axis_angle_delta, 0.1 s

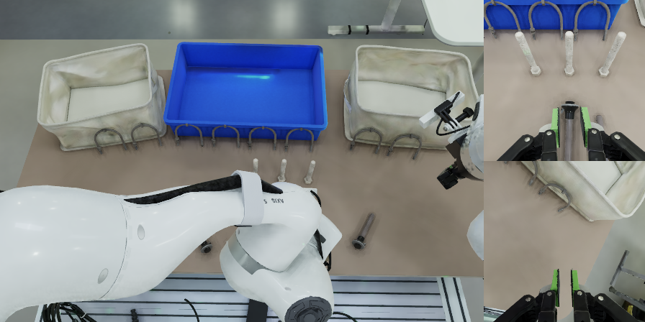R 367 -409 190, 39 -23 -89, 47 -78 41, 16. L 329 -73 55, 76 2 -65, 2 -100 -1, 28. Camera -1 0 853, 49 3 -87, 2 -100 -2

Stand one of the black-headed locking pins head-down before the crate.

right position: 0.0 0.0 0.0; rotation: 0.73 -0.06 0.68 0.1; gripper: 1.7
left position: -0.9 0.0 -0.1; rotation: -0.02 0.03 -1.00 2.7; gripper: 2.8
